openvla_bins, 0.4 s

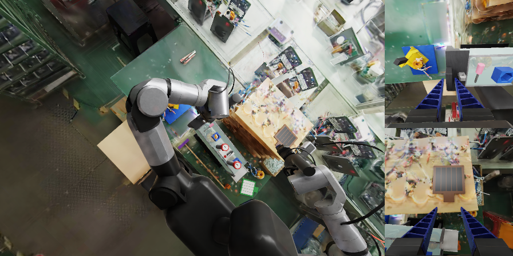R 464 114 791, 25 -27 93, 68 73 3, 60. L 45 -67 825, -15 10 98, 62 78 2, 30. Camera 1058, 16 -10 -98

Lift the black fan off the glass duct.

128 128 128 128 128 128 149 127 128 132 128 129 128 0
